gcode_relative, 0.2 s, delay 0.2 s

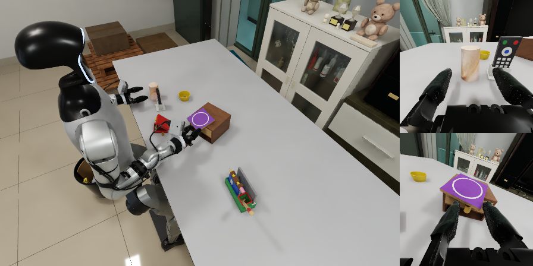R 316 -20 86, 90 42 -11, 44 -87 24, 39. L 214 342 56, 100 -1 -1, -1 -100 0, 71. Camera 63 -555 719, 31 59 -74, 89 -46 0

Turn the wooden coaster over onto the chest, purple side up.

T1 G91 G1 X-0.6 Y1.2 Z0.9 A0.7 B0.8 C-0.4 S40.2
T2 G91 G1 X0.0 Y0.0 Z0.0 A0.0 B0.0 C0.0 S71.7
